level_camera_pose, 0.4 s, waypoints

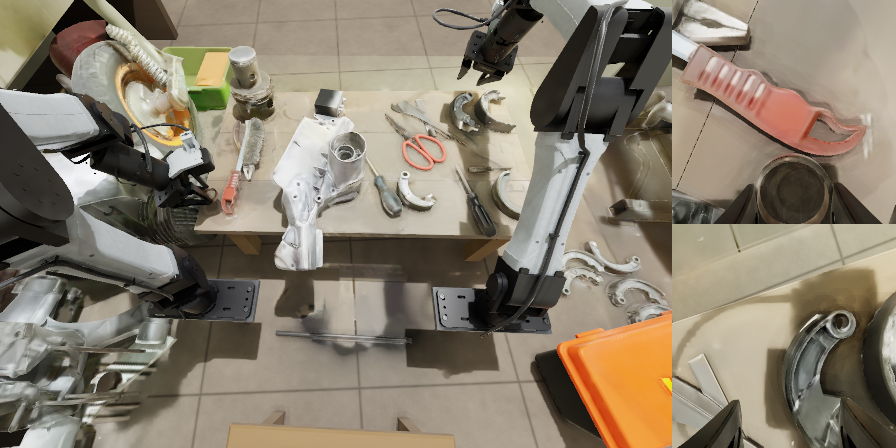R 321 454 613, -8 94 33, 95 17 -28, 48. L -299 505 319, 45 88 14, 39 -5 -92, 36. Camera 551, -2 90 43, 100 2 0
R580614403492594533595517472048 L425626330545588514539495408036

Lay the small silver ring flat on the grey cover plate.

R583610382494595531598512484048 L451610361538589526559498419000
